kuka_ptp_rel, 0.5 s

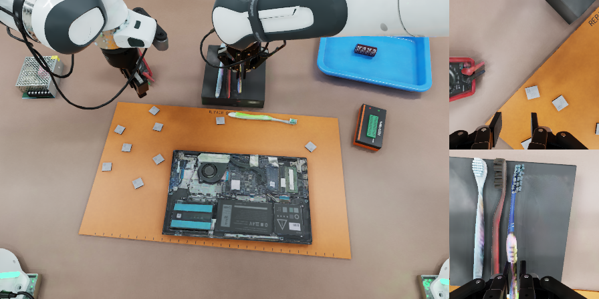R joints 53 46 -14 -81 14 125 34, 528 -29 80, -2 1 -100, 4 -100 -2, 14. L joints -40 15 7 -129 -2 144 20, 462 244 95, -1 0 -100, -78 -63 1, 40. Camera -8 8 709, 43 1 -90, 2 -100 0

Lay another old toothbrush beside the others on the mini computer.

R: PTP_REL {A1 -0.05, A2 0.36, A3 0.05, A4 -0.19, A5 0.28, A6 0.58, A7 -0.13}
R: GRIP(0.4)
L: PTP_REL {A1 1.38, A2 -0.18, A3 -1.41, A4 -0.01, A5 0.75, A6 -0.16, A7 -0.58}
L: GRIP(40.1)
